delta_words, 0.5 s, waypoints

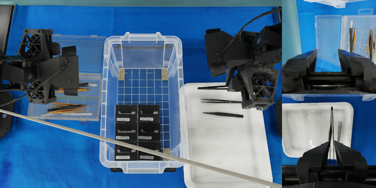R 191 565 194, -21 97 -9, -1 9 100, 8. L -191 583 261, 28 84 47, -2 49 -87, 41. Camera 766, -1 95 30, 100 1 0

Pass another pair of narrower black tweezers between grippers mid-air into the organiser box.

R left 99 up 53 away 92 tipnear 5 cw 1 tipright 1 close 8 L right 89 up 60 away 8 tipaway 34 cw 1 tipright 1 open 1
